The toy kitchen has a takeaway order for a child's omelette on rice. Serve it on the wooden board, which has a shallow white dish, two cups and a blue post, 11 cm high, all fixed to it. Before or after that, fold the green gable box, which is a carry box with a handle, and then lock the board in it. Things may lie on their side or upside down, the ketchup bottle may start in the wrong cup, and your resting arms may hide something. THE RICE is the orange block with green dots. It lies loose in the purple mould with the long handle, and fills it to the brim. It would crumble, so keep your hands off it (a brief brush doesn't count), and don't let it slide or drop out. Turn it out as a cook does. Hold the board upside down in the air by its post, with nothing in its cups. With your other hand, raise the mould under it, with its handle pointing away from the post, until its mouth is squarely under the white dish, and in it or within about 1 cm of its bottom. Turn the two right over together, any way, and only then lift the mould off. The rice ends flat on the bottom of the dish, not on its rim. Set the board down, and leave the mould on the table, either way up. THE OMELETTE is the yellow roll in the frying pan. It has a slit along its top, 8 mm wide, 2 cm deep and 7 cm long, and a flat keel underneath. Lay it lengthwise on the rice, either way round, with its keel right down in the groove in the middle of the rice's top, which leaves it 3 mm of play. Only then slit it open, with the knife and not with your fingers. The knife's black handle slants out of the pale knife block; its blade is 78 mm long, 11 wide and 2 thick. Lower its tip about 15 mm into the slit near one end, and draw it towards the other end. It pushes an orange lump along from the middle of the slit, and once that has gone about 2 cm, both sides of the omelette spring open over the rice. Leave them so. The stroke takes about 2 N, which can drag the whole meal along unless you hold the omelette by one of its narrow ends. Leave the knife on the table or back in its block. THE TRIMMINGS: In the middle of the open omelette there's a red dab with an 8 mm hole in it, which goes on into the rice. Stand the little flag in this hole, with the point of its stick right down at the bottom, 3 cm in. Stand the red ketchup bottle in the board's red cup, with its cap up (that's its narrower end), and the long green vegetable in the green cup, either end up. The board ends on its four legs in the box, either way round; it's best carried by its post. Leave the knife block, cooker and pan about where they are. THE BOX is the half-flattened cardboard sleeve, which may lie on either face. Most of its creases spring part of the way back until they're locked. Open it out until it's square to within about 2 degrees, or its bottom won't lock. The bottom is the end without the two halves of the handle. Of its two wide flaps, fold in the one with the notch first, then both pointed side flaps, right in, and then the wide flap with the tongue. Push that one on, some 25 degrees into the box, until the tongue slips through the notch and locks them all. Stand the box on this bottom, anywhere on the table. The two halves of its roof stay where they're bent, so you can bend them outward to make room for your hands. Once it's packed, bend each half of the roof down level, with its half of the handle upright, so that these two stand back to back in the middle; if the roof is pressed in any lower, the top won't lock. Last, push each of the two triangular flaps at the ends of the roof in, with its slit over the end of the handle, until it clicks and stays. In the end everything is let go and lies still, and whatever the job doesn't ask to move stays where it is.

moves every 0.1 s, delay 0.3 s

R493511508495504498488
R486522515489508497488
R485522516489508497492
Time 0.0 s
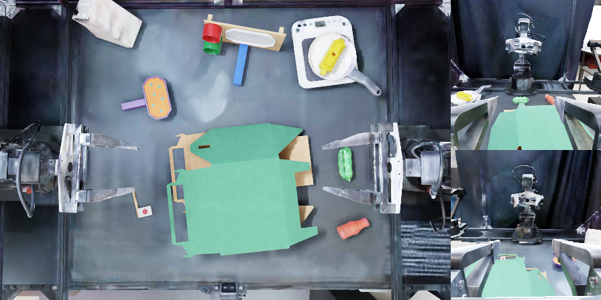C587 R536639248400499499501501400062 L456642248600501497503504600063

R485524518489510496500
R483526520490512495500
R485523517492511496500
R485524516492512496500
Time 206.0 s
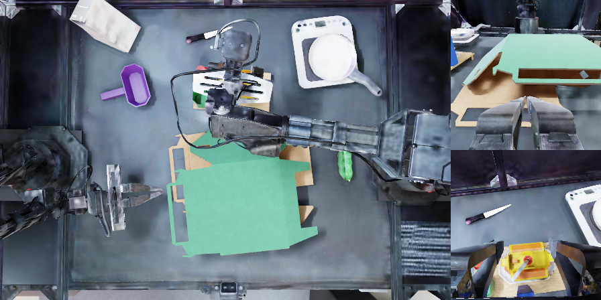C587 R505675304514576564401504517053 L457697234597520509490501600000

R537509487484497500500
R538509486485498500500
R539512482484498500500
R538513481484497500500
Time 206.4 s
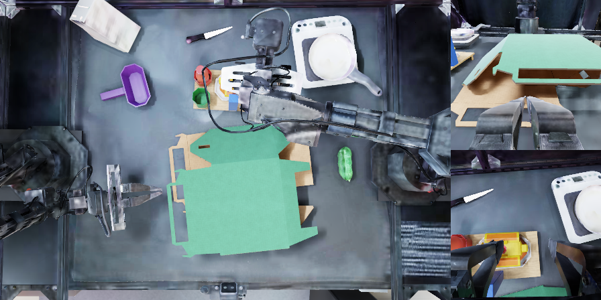C587 R519675301509587548401505511053 L457697234597520509490501600000

R537513480484498500500
R537514477484498500500
R538515475483498500500
R536517473483497500500
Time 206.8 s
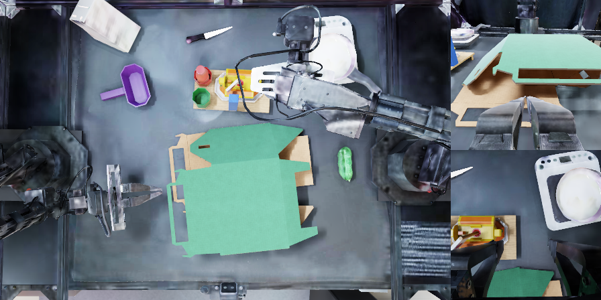C587 R530675296507594534400504508053 L457697234597520509490501600000

R536518473483498499500
R536519472483498499500
R523515480488499499500
R522517479488499499500
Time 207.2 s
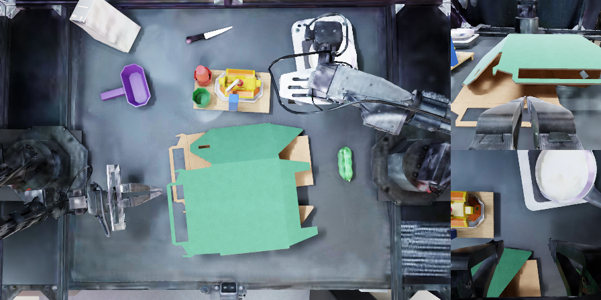C587 R544677288503599516400503502053 L457697234597520509490501600000

R525519474486498498500
R531521469483498498500
R522518478487499498500
R520520477487500498500
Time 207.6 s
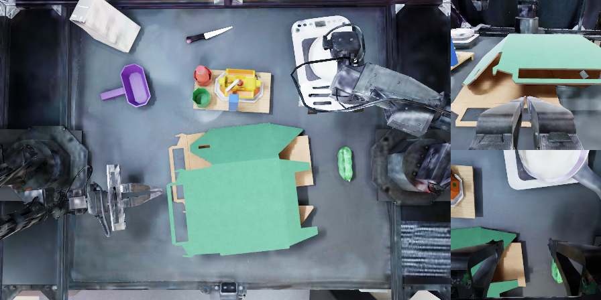C587 R551680282502600504400502500053 L457697234597520509490501600000

R522523473486499499500
R526526468484498499500
R518521477487499498500
R516524477488500498500
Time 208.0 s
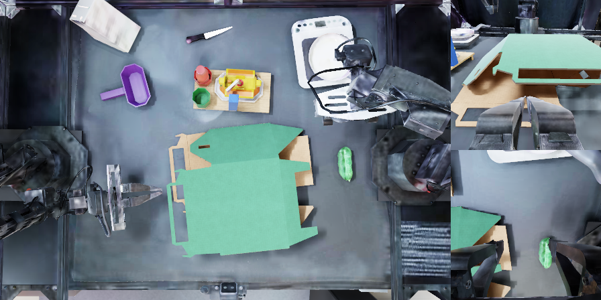C587 R560684273501599489400500496053 L457697234597520509490501600000

R516530474487499498500
R518533472486499498500
R514526478489500498500
R509525483492501498500
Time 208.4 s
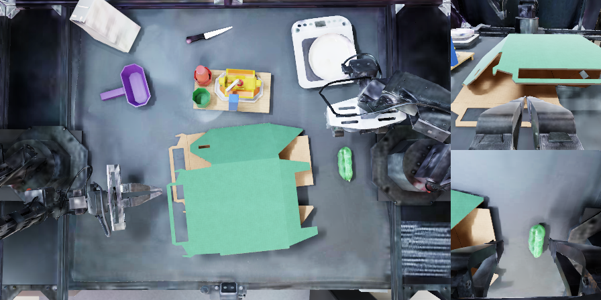C587 R566689267500598479400499494053 L457697234597520509490501600000

R506525486494501498500
R505525487495501497500
R505523487495500497500
R505521488495500497500
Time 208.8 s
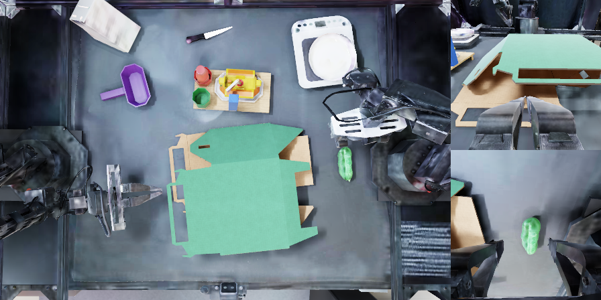C587 R569696261500596472400497493053 L457697234597520509490501600000

R505519488495500496500
R505517489495500496500
R505517488495500496500
R505517488495500497500
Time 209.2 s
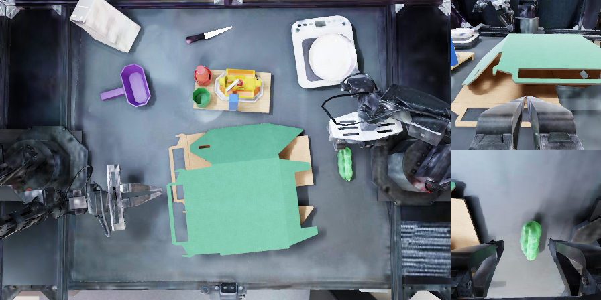C587 R570700260499596471400497493053 L457697234597520509490501600000

R505516488496500497500
R505513490496500497500
R505510491496500496500
R505509491496500496500
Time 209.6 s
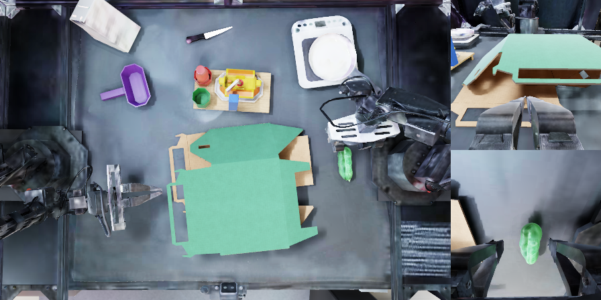C587 R570703259498595470400496493053 L457697234597520509490501600000

R504509492496500496500
R505509491496500496500
R504506494497500497500
R503504496
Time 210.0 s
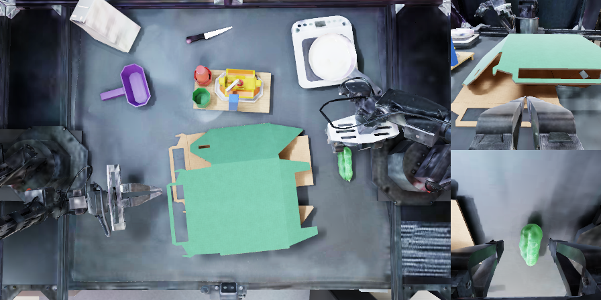C587 R570704258499595470400497493053 L457697234597520509490501600000

R501501498
hold
hold
hold
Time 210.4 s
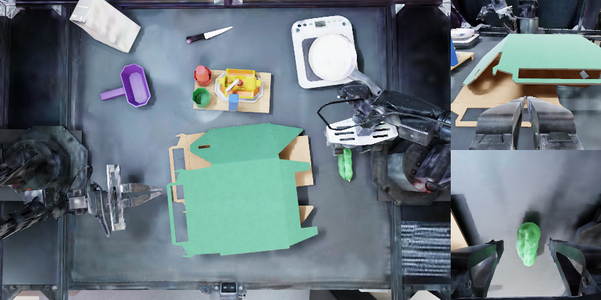C587 R571706257501594467400499493053 L457697234597520509490501600000

hold
R501510496
R502520491500498500500
R501520491
R500515493
R500509497
R500506499
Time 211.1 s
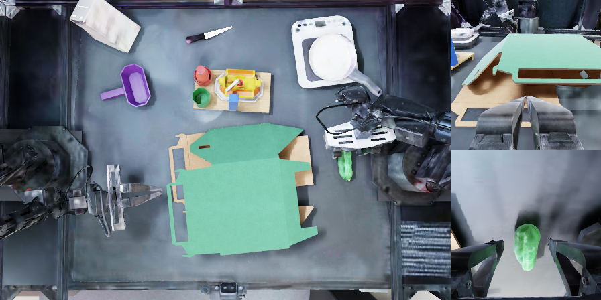C587 R572710255502594467400500492053 L457697234597520509490501600000

R500503499
R500502500
R500501499500500500463
R500501500500500500463
